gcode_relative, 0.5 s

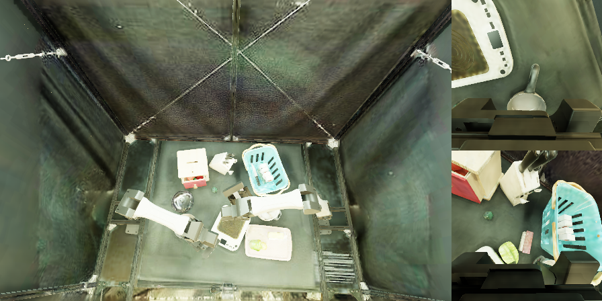R 36 -84 98, 62 -1 -78, 39 -86 32, 49. L -90 176 82, 1 3 -100, -77 64 1, 46. Camera -238 15 1235, 43 0 -90, 0 -100 0

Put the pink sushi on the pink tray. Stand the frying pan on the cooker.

T1 G91 G1 X24.7 Y0.9 Z-15.6 A-1.7 B0.5 C-7.4 S48.7
T2 G91 G1 X-19.4 Y-7.6 Z-0.3 A0.0 B-0.1 C-4.8 S47.0
